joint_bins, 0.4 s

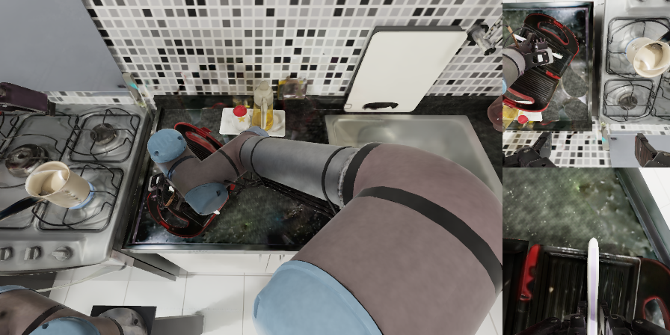R joints 132 -58 100 -131 -90 -20, 369 178 200, 0 0 -100, -89 46 0, 17. L joints 71 -127 112 -103 -82 -14, 370 386 614, 48 -2 -88, 3 100 0, 88. Camera 74 -4 948, 48 1 -87, 1 -100 -1

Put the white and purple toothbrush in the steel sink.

128 128 128 127 128 128 0 128 128 128 128 128 128 255
